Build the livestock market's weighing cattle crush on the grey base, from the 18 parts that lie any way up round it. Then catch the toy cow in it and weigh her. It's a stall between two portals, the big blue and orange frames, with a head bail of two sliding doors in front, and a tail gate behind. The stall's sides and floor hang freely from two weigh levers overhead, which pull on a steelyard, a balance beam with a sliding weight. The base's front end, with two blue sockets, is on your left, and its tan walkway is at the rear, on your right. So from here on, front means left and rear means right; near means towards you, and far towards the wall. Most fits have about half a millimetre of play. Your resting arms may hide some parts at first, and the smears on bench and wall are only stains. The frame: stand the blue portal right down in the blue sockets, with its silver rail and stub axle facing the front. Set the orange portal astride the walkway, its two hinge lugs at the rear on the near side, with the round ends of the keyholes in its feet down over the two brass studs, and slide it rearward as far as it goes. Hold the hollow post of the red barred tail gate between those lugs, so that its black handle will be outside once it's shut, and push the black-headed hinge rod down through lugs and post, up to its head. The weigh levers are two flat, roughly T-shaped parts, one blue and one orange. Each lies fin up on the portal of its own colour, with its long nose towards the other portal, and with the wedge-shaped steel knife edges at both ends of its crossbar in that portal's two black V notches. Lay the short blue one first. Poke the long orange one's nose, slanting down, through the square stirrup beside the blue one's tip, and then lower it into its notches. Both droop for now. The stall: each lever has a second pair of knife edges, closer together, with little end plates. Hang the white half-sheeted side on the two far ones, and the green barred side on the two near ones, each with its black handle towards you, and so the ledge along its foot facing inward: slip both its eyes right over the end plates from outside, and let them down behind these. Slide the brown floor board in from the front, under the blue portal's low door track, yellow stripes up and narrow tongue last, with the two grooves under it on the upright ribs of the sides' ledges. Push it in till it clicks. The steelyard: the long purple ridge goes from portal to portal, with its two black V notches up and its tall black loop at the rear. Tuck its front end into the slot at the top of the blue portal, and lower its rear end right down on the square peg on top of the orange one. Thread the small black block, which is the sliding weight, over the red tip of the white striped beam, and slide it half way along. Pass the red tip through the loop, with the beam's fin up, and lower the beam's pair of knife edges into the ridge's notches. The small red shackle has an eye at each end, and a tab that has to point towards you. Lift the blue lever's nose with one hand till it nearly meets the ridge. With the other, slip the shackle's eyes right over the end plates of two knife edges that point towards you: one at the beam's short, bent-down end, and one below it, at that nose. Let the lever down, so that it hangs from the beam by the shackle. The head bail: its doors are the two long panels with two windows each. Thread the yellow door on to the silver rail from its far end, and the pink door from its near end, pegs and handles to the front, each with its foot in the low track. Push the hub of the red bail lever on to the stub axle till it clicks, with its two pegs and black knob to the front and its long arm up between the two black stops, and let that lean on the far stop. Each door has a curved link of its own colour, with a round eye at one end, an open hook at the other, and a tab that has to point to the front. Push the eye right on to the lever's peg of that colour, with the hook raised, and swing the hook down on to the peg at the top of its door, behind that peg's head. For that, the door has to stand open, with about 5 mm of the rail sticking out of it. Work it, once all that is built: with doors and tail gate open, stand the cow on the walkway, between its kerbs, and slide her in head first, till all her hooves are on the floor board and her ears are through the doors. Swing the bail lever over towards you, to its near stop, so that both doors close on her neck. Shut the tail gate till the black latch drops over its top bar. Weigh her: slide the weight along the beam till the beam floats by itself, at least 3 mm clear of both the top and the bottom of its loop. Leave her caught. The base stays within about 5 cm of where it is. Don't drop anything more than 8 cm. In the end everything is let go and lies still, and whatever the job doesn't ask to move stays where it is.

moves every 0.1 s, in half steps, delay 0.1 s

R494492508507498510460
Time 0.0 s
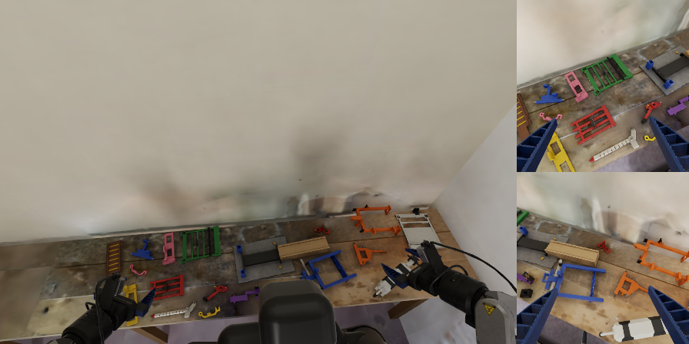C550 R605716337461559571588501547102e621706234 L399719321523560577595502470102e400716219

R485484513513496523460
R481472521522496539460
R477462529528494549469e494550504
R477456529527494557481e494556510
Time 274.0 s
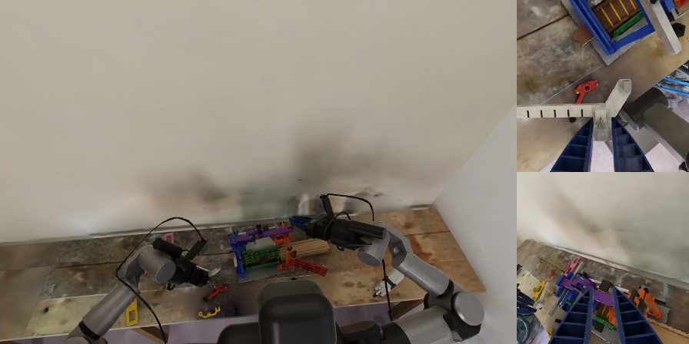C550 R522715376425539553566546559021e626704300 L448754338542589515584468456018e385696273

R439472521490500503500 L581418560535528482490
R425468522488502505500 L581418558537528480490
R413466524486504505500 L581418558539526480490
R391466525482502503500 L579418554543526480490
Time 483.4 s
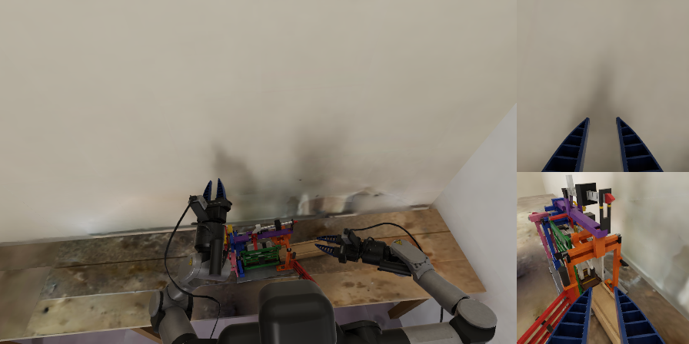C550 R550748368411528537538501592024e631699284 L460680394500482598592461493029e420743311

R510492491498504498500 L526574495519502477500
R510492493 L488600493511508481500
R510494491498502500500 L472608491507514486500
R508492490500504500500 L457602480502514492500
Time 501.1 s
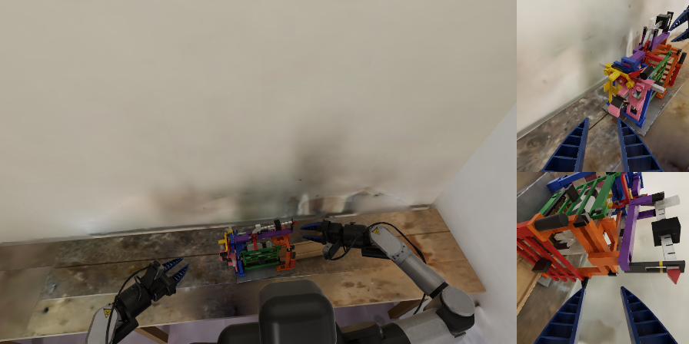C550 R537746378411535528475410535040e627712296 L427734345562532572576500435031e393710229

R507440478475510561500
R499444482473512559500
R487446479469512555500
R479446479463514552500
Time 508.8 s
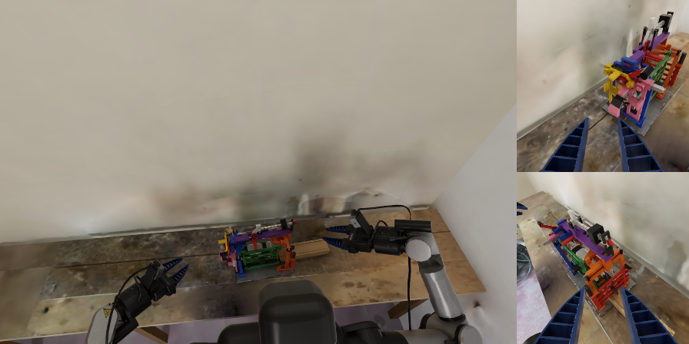C550 R555725363417541538549519585040e627725281 L427734345562532572576500435030e393710229

R568552467532528500500
R549536472524524495500
R533522482516520493500
R512508491508510494500
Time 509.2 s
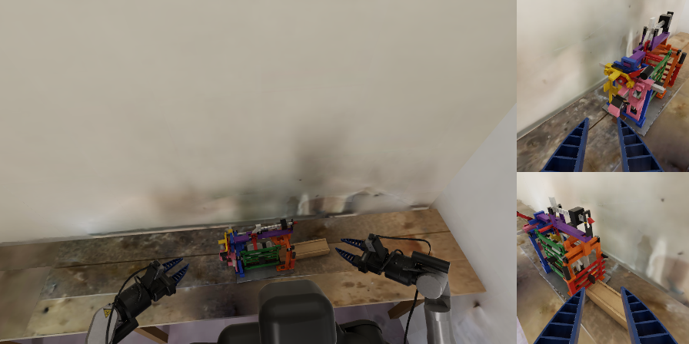C550 R567734357426532559563502578040e619741261 L427734345562532572576500435030e393710229

R502502494
hold
hold
hold
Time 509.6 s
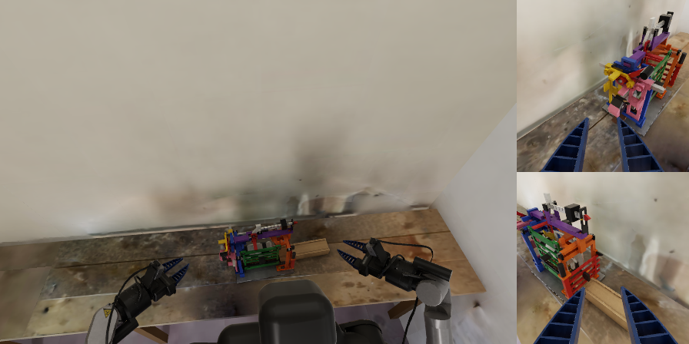C550 R569734357428532561565500576040e618743258 L427734345562532572576500435030e393710229

hold
hold
hold
hold
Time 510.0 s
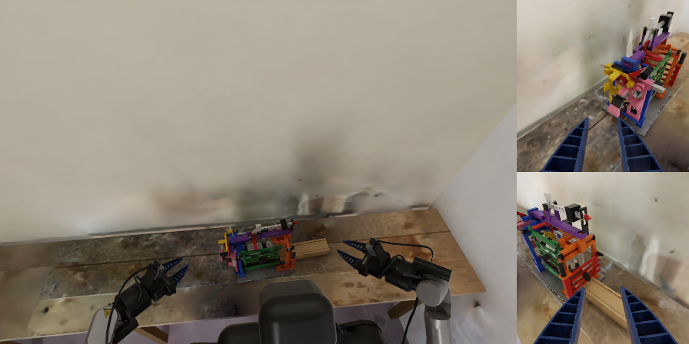C550 R568734356428532561565500576040e618743257 L427734345562532572576500435030e393710229

hold
hold
hold
hold
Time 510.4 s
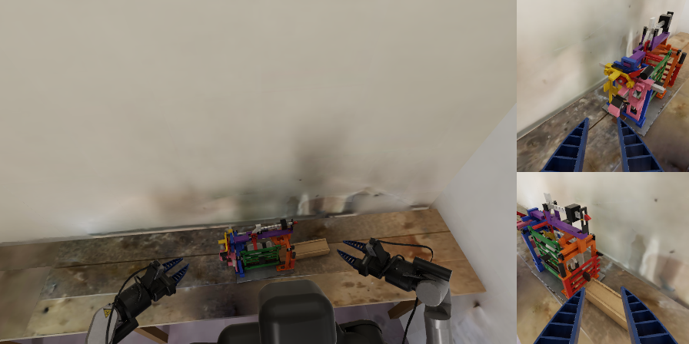C550 R568734356428532561565500576040e618743257 L427734345562532572576500435030e393710229

hold
hold
hold
hold
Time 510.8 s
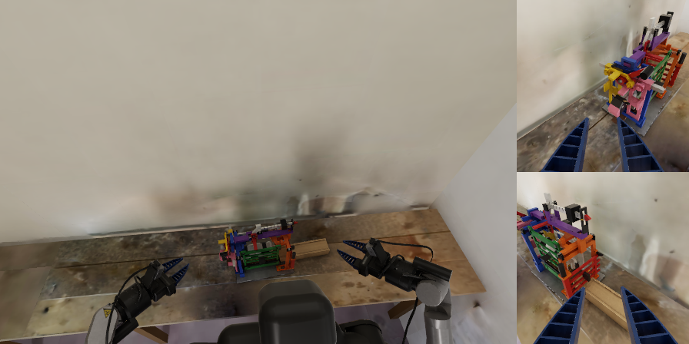C550 R568734356428532561565500576040e618743257 L427734345562532572576500435030e393710229

done
